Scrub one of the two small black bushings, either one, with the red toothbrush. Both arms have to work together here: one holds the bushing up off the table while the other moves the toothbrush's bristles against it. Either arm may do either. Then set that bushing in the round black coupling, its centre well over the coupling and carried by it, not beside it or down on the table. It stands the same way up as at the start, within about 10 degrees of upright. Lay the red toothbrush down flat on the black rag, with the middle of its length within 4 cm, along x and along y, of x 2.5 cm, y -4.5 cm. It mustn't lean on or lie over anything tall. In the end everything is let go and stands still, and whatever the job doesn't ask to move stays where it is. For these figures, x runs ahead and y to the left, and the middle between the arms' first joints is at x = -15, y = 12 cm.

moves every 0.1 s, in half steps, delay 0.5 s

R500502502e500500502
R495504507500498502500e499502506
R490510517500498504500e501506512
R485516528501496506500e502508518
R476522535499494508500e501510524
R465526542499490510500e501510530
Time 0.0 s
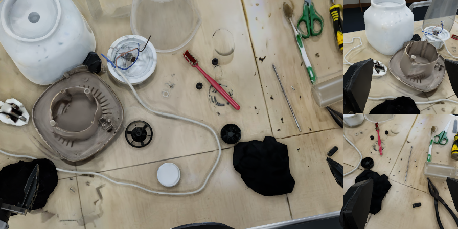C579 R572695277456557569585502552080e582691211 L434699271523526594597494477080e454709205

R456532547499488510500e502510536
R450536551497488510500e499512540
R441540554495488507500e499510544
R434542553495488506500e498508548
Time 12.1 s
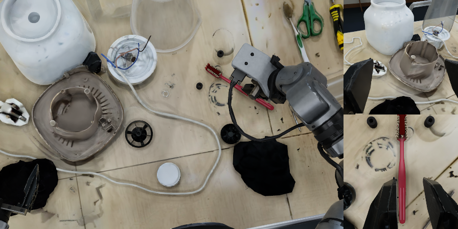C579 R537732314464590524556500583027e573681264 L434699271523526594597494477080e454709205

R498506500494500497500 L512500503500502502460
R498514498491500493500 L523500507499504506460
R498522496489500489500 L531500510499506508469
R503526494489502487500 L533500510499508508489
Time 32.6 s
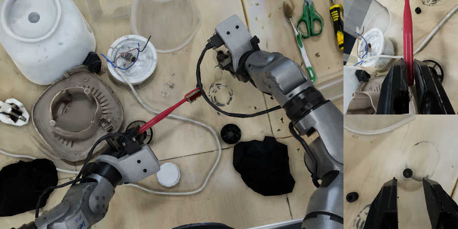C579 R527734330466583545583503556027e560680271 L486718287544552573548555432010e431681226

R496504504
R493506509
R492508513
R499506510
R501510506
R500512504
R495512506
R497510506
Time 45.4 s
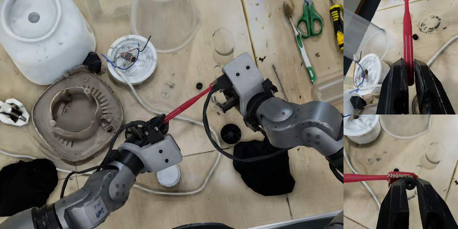C579 R524713309458572556582503557012e578681259 L498716291552546572548554431010e436687235

L493488495506504497491
L502490500504504496491
L511492505
L519492510
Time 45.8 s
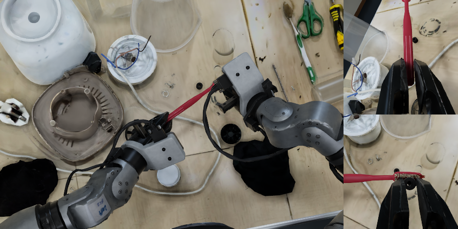C579 R524713309458572556582504557012e578681259 L499716292553545572548554431010e437688235

L515492510
L511492505
L506494503
L506494503
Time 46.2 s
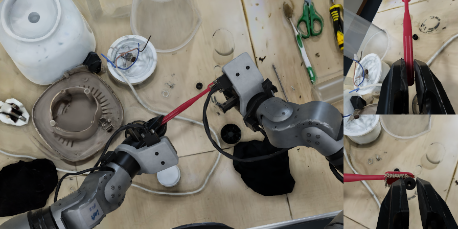C579 R524713309458572556582503557012e578681259 L497716291554544572548554431010e435687233

L506494503
L506494503
L506494503
L506494501
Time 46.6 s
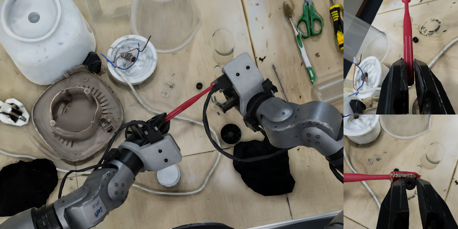C579 R524713309458572556582503557012e578681259 L498716292554544572548554431010e436687234

L506494501
L504494500
L504494500
L504496500
L504496500
L502496500
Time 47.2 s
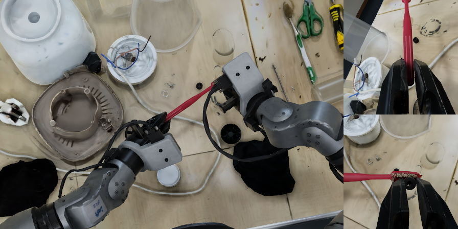C579 R524713309458572556582503557012e578681259 L499716292554544572548555431010e436688235

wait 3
R505498489500498498500 L500510502
R509498477498494498500 L498520504498502498491
R511498471498492498500 L495528506
R511496471496492498500 L497534494488502499491
R513494475498494498500 L502540482480504500491
R513494475498494498500 L505536474476506499491
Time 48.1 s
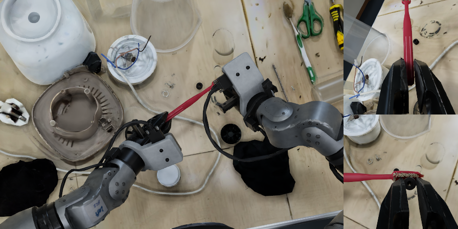C579 R524713309458572556582503557012e578681259 L499715292555543572547555431010e436688235

R513494475498494498500 L507536473474506497491
R513494475498494498500 L509536471474504497491
R513494475498494498500 L509536471474504497491
R510494483 L505534474478504499491
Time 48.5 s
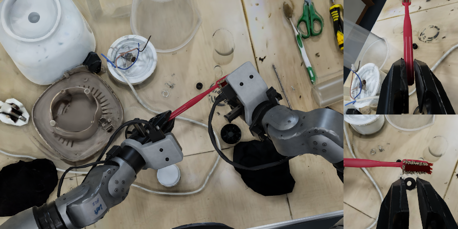C579 R526713304457573553579503561012e581680256 L501716292559540570547553430010e437689234

R510496485500494498500e507502489 L503534474478504499491
R510500483498494498500e508504487 L507534473478504499491
R514502482498494496500 L510536469474504497491
R511500489 L505534474478504499491
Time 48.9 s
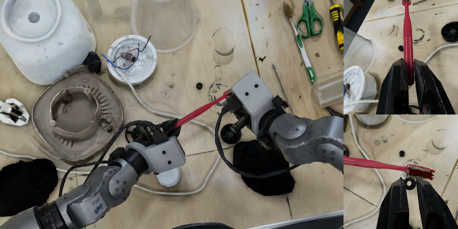C579 R528713300456575550577503564012e583678254 L504718289564544563545545423010e437689235

R511504491500496496500 L505534474478504499491
R511508489 L509534471476506499491
R516510488500496496500 L514534467474506497491
R511504493 L505530474478504499491
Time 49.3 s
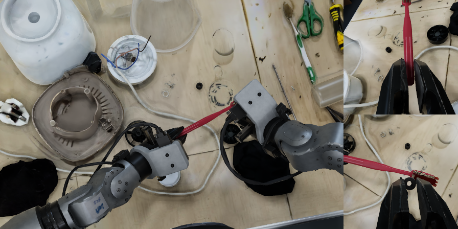C579 R529713295454576546574504567012e585678251 L507720285568547556542537418010e437690235

R510506497502496496500 L505530476478504499491
R511514495500496496500 L509530473476506499491
R513520493501496494500 L514530469474506497491
R511522495501496494500 L516530470476506499491
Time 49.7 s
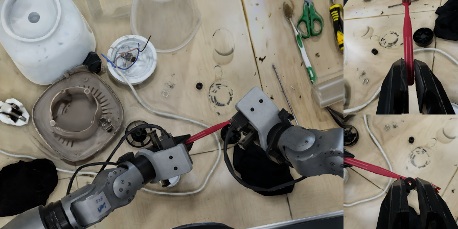C579 R531715292453578542571505570012e586678249 L510722281573549548539527412010e438691235

R508524497500496496500 L514530469480504500491
R507528495498496496500 L516532470482502502491e513522495
R506522497 L509530475484502502491
R506522497500496498500 L511526477485502504491
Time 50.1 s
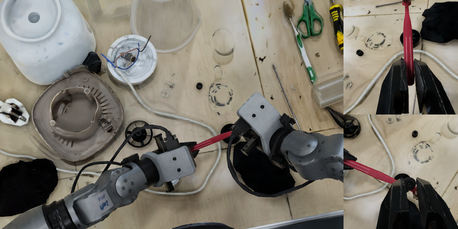C579 R531717290453578540569504572012e587678247 L513724278577550540536518408010e439692236

R507524495498496498500 L510522481487500505491
R504524496500496498500 L513526477487500505491
R502522496500496498500 L513524475487500505491
R506522497498498496500 L511526473487502505491
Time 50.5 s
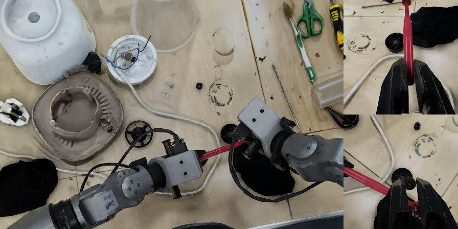C579 R532721289453579539567503574012e587679246 L518726274580551533533510406010e441695236

R506522497 L511526475487502505491
R506520497498498498500 L509524477487502505491
R504518498 L507526479487500505491
R506516499500498498500 L505526478487500507491
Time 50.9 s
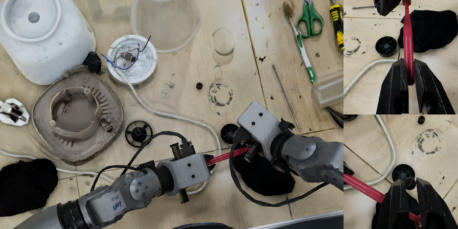C579 R533724288452580537564504576012e587680245 L521726272580550532532508406010e443697237

R504516498 L507524479487500505491
R504514496500498498500 L504524480487502505491
R504512498 L502522482489502505491
R506512497498498498500 L502524480489502505491
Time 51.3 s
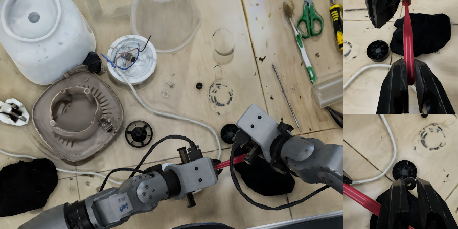C579 R533727287452581535563504577012e587681244 L523727270581550530531507405010e445698237

R506512499 L502522480489502505491
R506512497 L502522482489500505491
R506512499 L502522482489500507491
R504512496500500496500 L502522480487502507491
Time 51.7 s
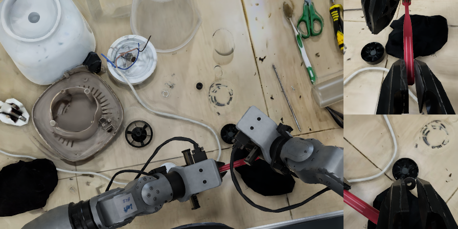C579 R533729287452581534562504579012e587682243 L525728269581551529531505405010e446700238

R504512498 L503524478487502507491
R504512498498498498500 L502522480489502505491
R504512498 L504522482489502505491
R504512498 L502522482489502505491
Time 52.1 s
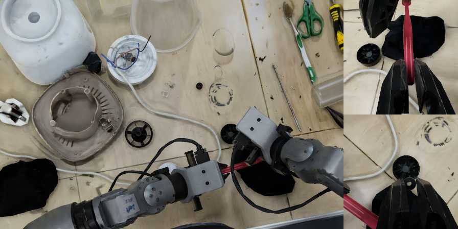C579 R533730287452581533561504579012e587682243 L527728269582550528531504405010e447700238

R504510498500498498500 L502522482489502505491
R502508498 L498522484491500505491
R502506498 L498520484491500507491
L496520485491500507491
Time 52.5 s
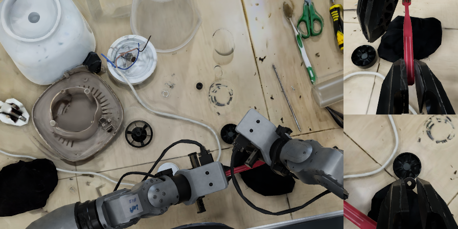C579 R534732286452582532560504580012e587682243 L528728267582551527530502405010e448701238

L496520483491502507491
L496518485491502505491
L496518485491502505491
L495514487492502503491
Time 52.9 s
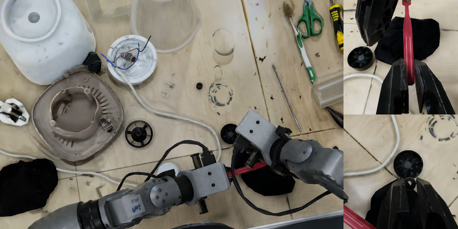C579 R534733286452582531559504580012e587682243 L529728267582550527530502405010e449702239

L497510492494500503491
L498506496
L498506498
hold
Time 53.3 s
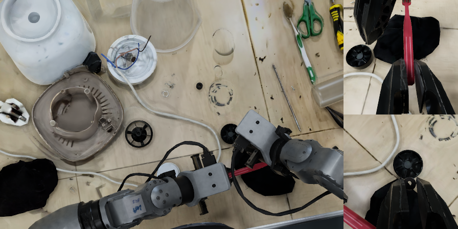C579 R534733286452582531559504580012e587682243 L529729266582552526530501405010e449702239

hold
hold
hold
R491502507 L502506502502500498491
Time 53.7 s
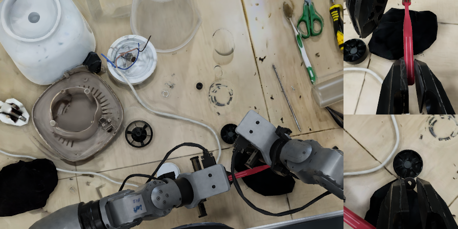C579 R534733286452582531559504580012e587682243 L529731265581554524529498404010e449702238

R482504514 L502514502
R478508518 L502518502502500496491
R484516514 L502518502
R489520511500502496500 L502514502
R491520509 L502514502502502498491
R495518507 L502512502
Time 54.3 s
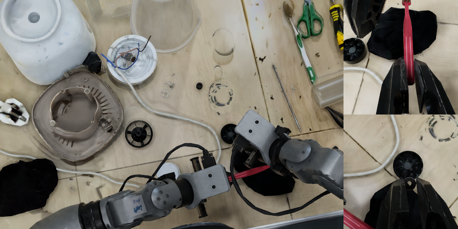C579 R533733287452582532559504580012e586683243 L529732265581554524530497405010e450702238

R497516506 L502512502
R497510506 L502508500
R496506504 L502506498
R496502502 L500502498
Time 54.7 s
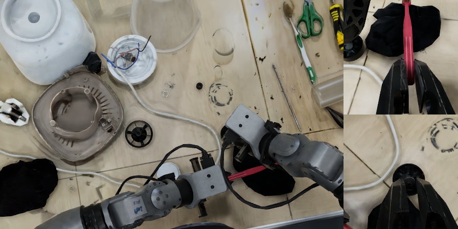C579 R529736289452582532560504580012e583686247 L529735265582552524530498405010e450703237

R496498502
R496496502
R496496502
R496496502500498502514 L500500500500500500516
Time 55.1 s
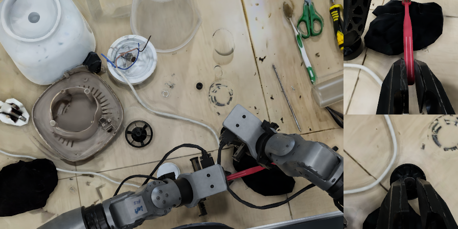C579 R529739290454583532561503579012e582688247 L529736266582552524530498405010e450703236

R496498502500498502508 L500500500500500498516
L500500500500500498512
hold
hold
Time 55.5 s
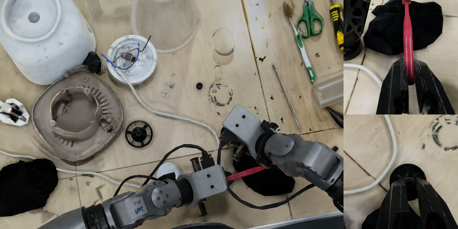C579 R529739290454582532561503580012e582688247 L529737265582552524529498404010e450704236

hold
hold
hold
hold
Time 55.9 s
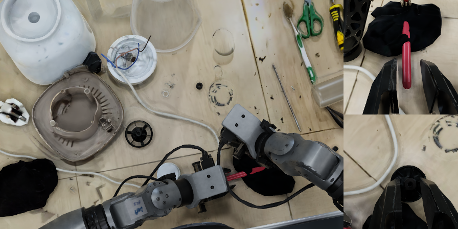C579 R529739290453582532560503580021e582688247 L530736265583551524529498404024e450704236

R502492500 L500492500
R500486500 L500486500
R504468496 L494468499
R507456495 L490454501
R518440488 L476440495
R522434482 L465432490
R527432477 L455430487
R525436473 L457430485
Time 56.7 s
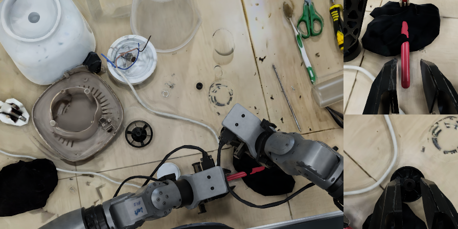C579 R529738290453582532560503580021e583687247 L529735265583551524529498404024e449703236

R516458482 L475454491
R505476493 L492474497
R498492498 L502490500
L500494502
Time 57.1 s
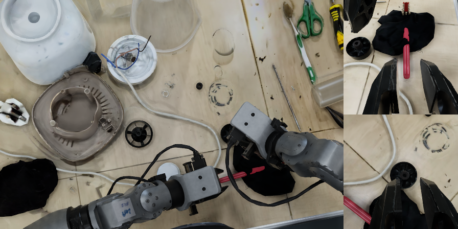C579 R533727288453582533560502580020e586681246 L523725264582552524529498404024e444698236

L500496504
L500498504
hold
hold
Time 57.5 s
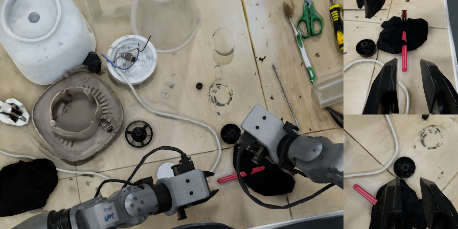C579 R535721286453582533559503580020e589676244 L520720262583551524529498404024e440694235

hold
hold
hold
hold
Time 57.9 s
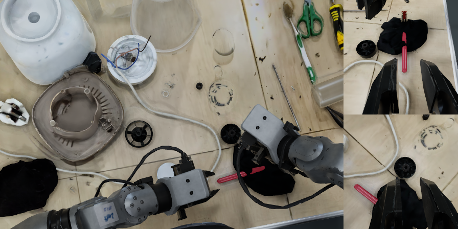C579 R535721286452582532560503580020e589676244 L520719262583551524529498404024e440694235

hold
hold
hold
hold
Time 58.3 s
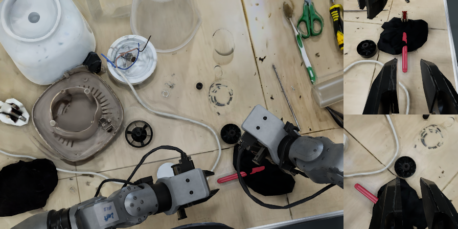C579 R535721286453582532560503580020e589676244 L520719263583551524529498404024e440694235

hold
hold
hold
hold
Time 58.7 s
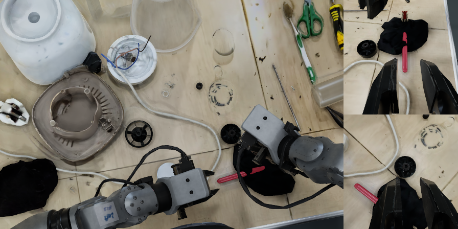C579 R535721286453582532560503580020e589676244 L520719263583551524529498404024e440694235

done
